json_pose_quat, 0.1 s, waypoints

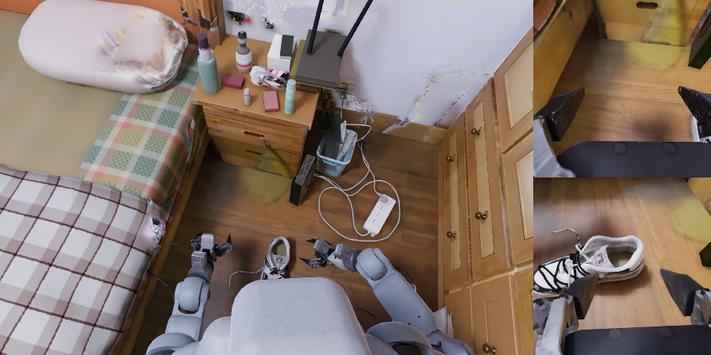R 369 -135 184, 37 62 -69, 89 -45 8, 72. L 430 196 256, 82 -14 -56, -16 -99 2, 101. Camera 27 38 1448, 47 -3 -88, -5 -100 1
{"right": {"position": [0.369, -0.135, 0.184], "rotation": [0.177, -0.773, -0.496, -0.353], "gripper": 0.072}, "left": {"position": [0.430, 0.196, 0.256], "rotation": [0.046, 0.879, -0.066, 0.469], "gripper": 0.101}}

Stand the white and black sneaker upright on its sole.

{"right": {"position": [0.386, -0.126, 0.175], "rotation": [0.189, -0.751, -0.535, -0.338], "gripper": 0.064}}
